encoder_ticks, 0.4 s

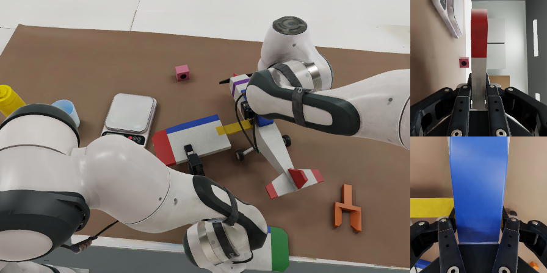R joints 15 8 14 -117 -2 126 7, 502 -125 103, 0 0 -100, 41 -91 0, 57. L joints -45 25 -34 -134 91 73 113, 378 76 91, 91 41 0, 1 -1 100, 17. Camera -4 8 856, 49 3 -87, 9 -100 2
2217,2143,2204,712,2020,3485,2127,57,1536,2336,1666,526,3082,2884,3329,17

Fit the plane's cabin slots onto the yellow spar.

2217,2142,2204,712,2020,3485,2127,17,1522,2380,1677,586,3098,2871,3349,0
